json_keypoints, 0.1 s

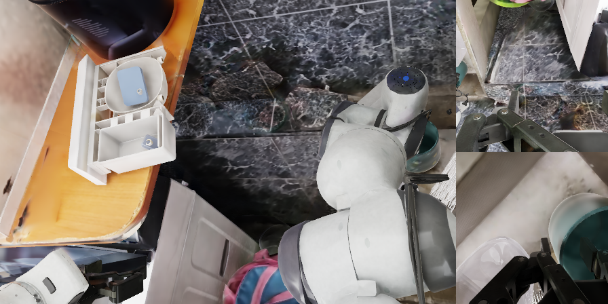R 680 -136 145, 7 9 -99, 72 -69 -1, 38. L 241 274 589, 46 1 -89, 1 100 2, 88. Camera 165 -197 1218, 39 41 -83, 17 -91 -37
{"right": {"points": [671.9, -146.5, 264.2, 659.1, -115.4, 145.4, 701.1, -155.7, 144.6]}, "left": {"points": [185.7, 272.4, 695.9, 241.3, 327.5, 590.1, 240.3, 219.7, 588.5]}}

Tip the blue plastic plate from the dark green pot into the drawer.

{"right": {"points": [668.7, -147.4, 323.0, 655.3, -116.1, 204.4, 696.6, -156.4, 203.1]}, "left": {"points": [185.7, 272.4, 695.9, 241.3, 327.8, 590.1, 240.3, 219.4, 588.5]}}
